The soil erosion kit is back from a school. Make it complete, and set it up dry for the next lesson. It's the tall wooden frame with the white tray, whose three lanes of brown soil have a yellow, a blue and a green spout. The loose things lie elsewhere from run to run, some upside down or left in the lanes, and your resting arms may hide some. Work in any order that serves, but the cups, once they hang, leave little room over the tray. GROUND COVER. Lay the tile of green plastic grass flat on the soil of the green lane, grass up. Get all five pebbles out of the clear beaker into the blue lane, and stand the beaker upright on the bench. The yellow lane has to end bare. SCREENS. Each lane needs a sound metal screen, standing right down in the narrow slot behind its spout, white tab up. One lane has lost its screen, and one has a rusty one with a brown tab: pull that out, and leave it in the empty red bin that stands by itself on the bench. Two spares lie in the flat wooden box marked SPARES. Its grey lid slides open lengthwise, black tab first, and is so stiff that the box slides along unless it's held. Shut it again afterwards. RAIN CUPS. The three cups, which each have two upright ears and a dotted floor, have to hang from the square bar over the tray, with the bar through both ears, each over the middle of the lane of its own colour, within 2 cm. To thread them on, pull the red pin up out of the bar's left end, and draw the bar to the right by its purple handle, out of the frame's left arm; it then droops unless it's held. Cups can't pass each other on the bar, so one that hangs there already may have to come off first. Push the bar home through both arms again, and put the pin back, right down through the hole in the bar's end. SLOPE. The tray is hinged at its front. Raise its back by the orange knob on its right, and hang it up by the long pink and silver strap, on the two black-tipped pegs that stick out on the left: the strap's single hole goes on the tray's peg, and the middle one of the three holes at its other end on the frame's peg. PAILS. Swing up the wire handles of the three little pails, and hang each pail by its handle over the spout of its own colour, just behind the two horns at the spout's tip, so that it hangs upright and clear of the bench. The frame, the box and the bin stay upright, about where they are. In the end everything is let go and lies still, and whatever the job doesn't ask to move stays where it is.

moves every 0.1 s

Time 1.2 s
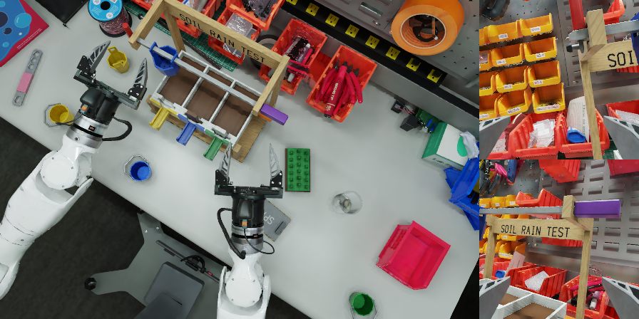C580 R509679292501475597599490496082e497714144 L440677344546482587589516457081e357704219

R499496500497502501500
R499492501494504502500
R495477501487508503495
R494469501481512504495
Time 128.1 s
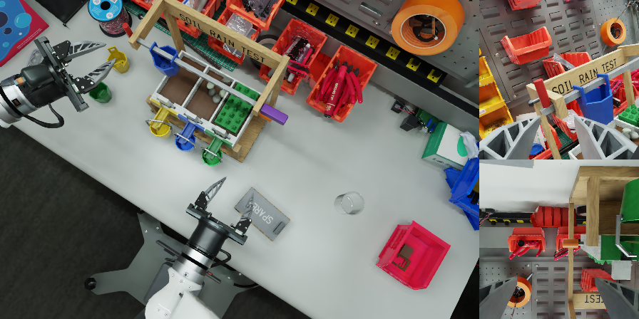C580 R503695271549516586413500549069e516630181 L439655333586506551549525416029e330647229

L496486512484499484500
L497488511487499487500
L498491507492499491500
L498496504495499495500
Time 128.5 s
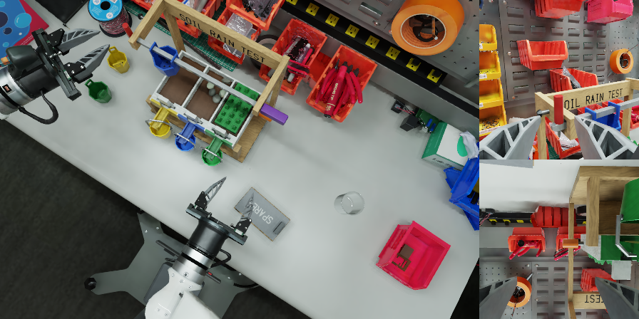C580 R503695271549516586413500549069e516630181 L438650336585500552552502415029e331647230

L499498502497500498500
hold
hold
hold
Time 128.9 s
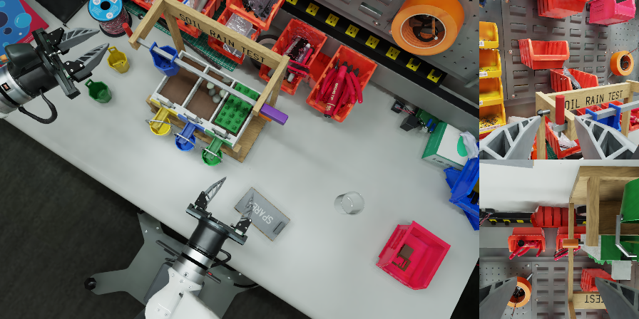C580 R503695271549516586413500549069e516630181 L438650336586500552552500414029e331647230

hold
hold
hold
hold
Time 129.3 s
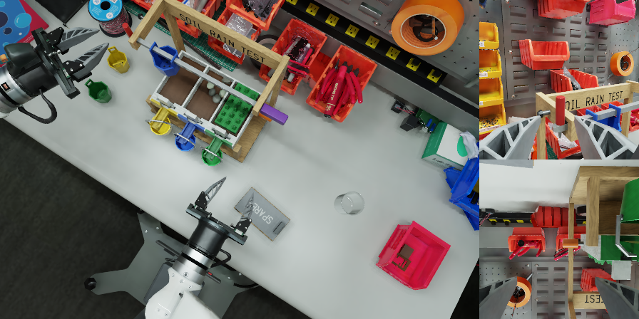C580 R503695271549516586413500549069e516630181 L438650336586500552552500414029e331647230

hold
hold
hold
hold
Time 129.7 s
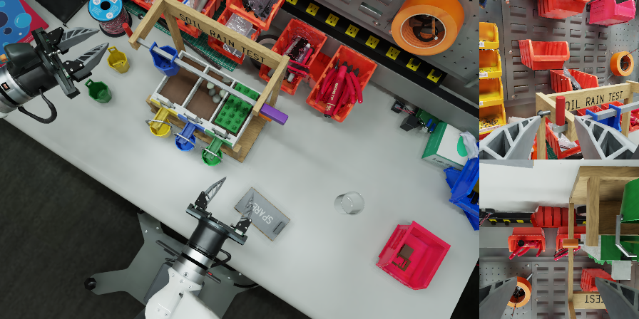C580 R503695271549516586413500549069e516630181 L438650336586500552552500414029e332647231

L506500503
L512500506
L521501511
L526501515
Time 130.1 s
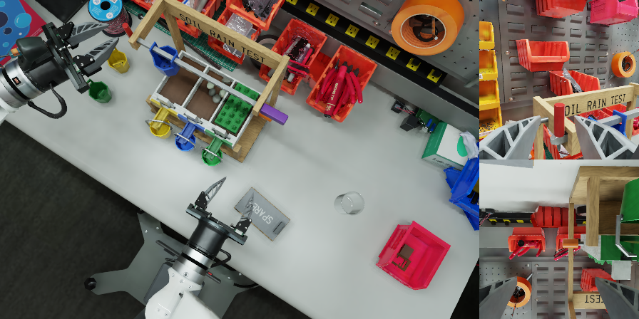C580 R503695271549516586413500549069e516630181 L444650340586500552552500414029e336647234

L521501511500501500500
L513501507
L504501505500500500471
L501501502500500500471
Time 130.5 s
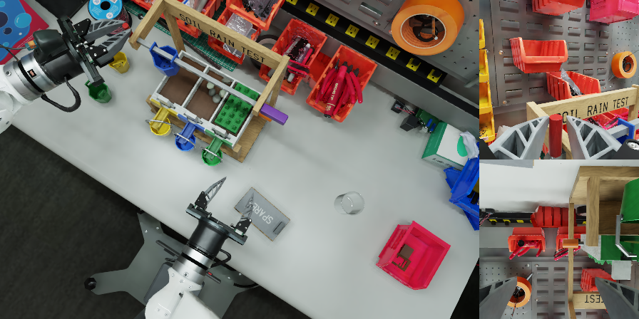C580 R503695271549516586413500549069e516630181 L449650342586500551551500414013e341646238

L499501501500499500485
L499501500500500500490
L499501500500500500490
L499501501500499500490
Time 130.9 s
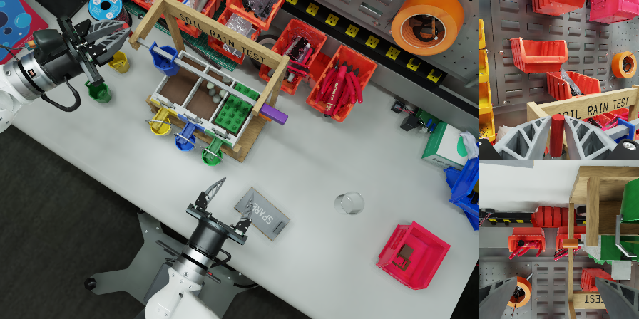C580 R503695271549516586413500549069e516630181 L449650342586500551551500414011e341646238

hold
hold
hold
hold
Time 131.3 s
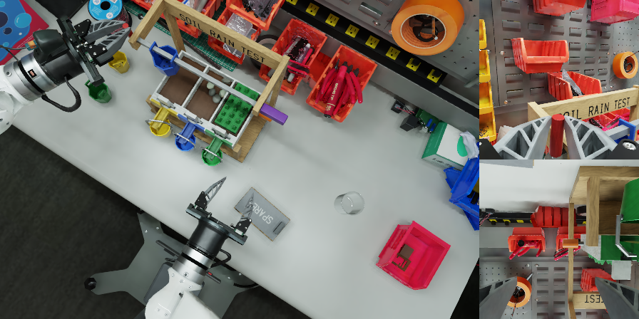C580 R503695271549516586413500549069e516630181 L449650342586500551551500414011e341646238

hold
hold
hold
hold
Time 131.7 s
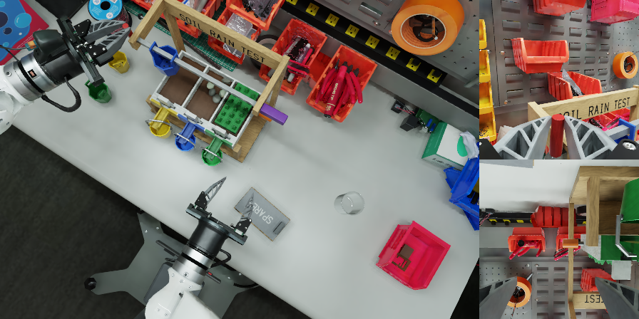C580 R503695271549516586413500549069e516630181 L449650342586500551551500414011e341646238

hold
hold
hold
hold
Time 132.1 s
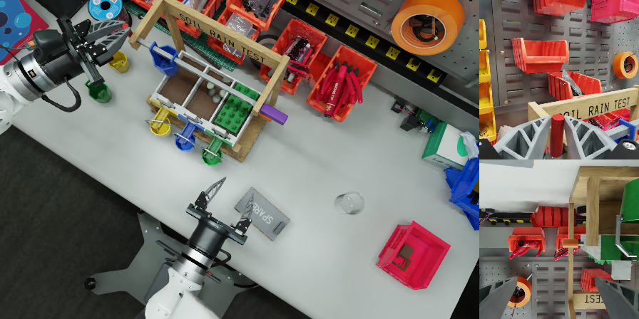C580 R503695271549516586413500549069e516630181 L449650342586500551551500414011e341646238

hold
hold
hold
hold
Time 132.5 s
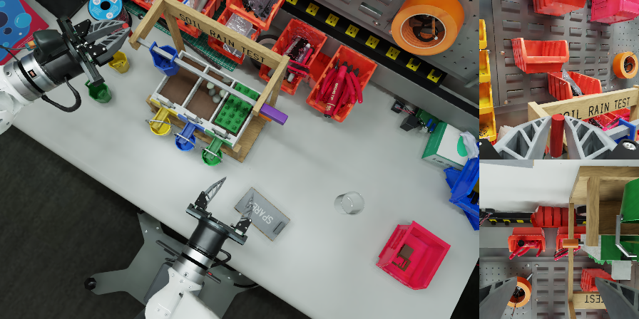C580 R503695271549516586413500549069e516630181 L449650342586500551551500414011e341646238

hold
hold
hold
hold
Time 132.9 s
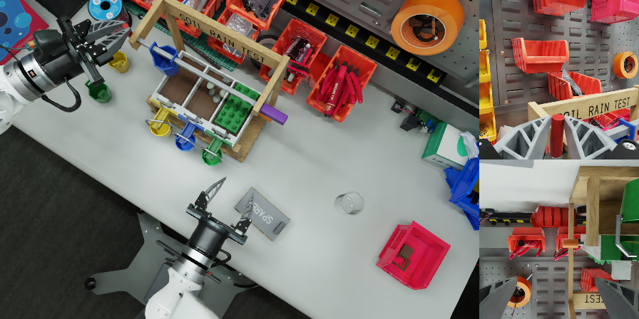C580 R503695271549516586413500549069e516630181 L449650342586500551551500414011e341646238

hold
hold
hold
hold
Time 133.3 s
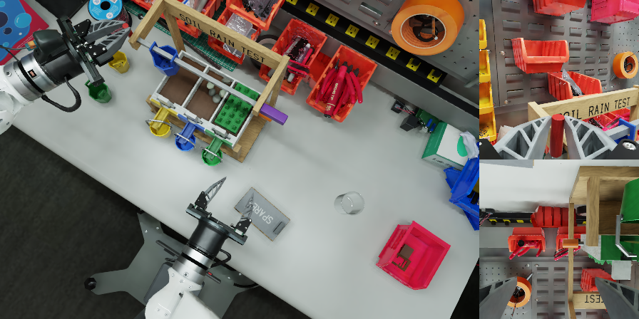C580 R503695271549516586413500549069e516630181 L449650342586500551551500414011e341646238

hold
hold
hold
hold
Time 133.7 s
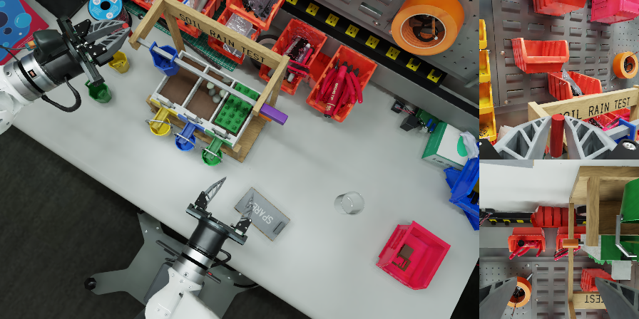C580 R503695271549516586413500549069e516630181 L449650342586500551551500414011e341646238

hold
hold
hold
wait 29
R501497501502500503500 L500493500
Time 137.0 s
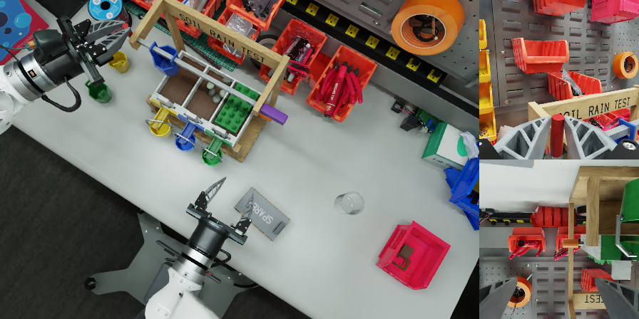C580 R503695271549516586413499549069e517630180 L449650342586500551551500414011e341646238

R502494503504499506500 L500485500
R504486507508498515494 L499475500
R508479510511499522494 L499466499
R512474511513500525491e534523462 L496477494500499504490
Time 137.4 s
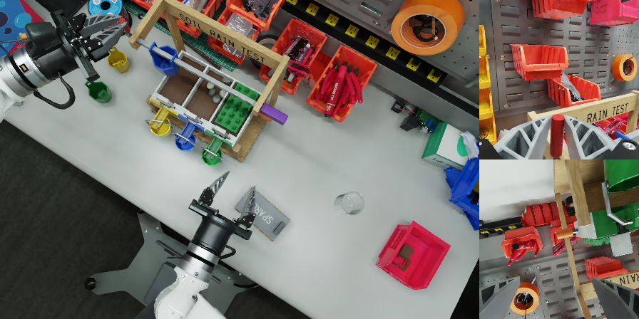C580 R504688275543516589415473545063e524632172 L449645342586504551551500414011e340644237

R512473512514499527494e533532460 L493490488499497509490
R514476511514499528492 L489500477498495516490
R514473511514499528494 L488507467497495521490
R514473512514500528492 L489511460497497523490
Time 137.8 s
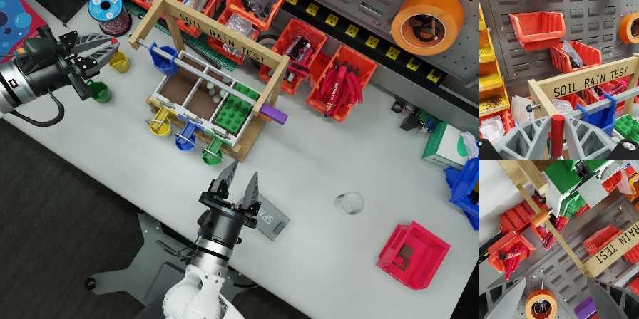C580 R508678280534514593433434534053e534644158 L443650332577530556556510418011e334641232

R515471513515500527494e510536476 L490517458497498524490
R514473512514499527493e507538480 L492526458496500525490
R515475511514500528495 L494534457495502525490
R514473512514500527500 L498540461494504524490
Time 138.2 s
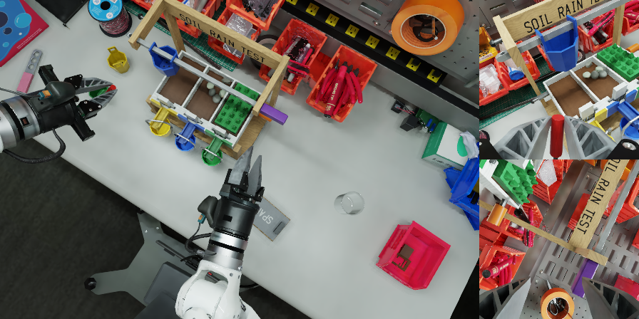C580 R512667285527508596466408517046e537657151 L439666315559562552550523417011e334637231

R514475512514499526500 L500544464493506523490e513481506
R513478510512499522500 L501549468491506522490e519476508
R511484508509500518500 L499552472490506523490
R506488506506500512500 L499555477488507522490
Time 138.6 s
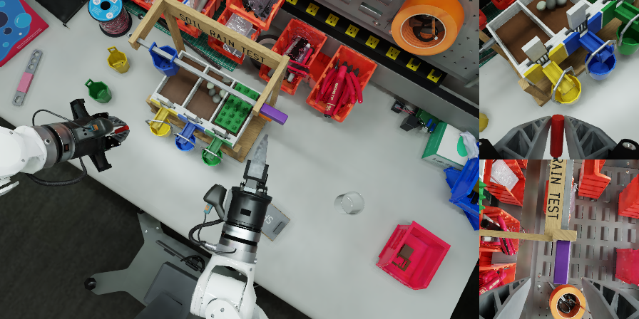C580 R517658289525501597494400502045e536665150 L439689301538585535534523409011e343628235

R502493504504499508500 L497555483487507522490
R501496502502499504500 L497556488486506521490
L498556490485506521490
L499550493486505517490e570487510
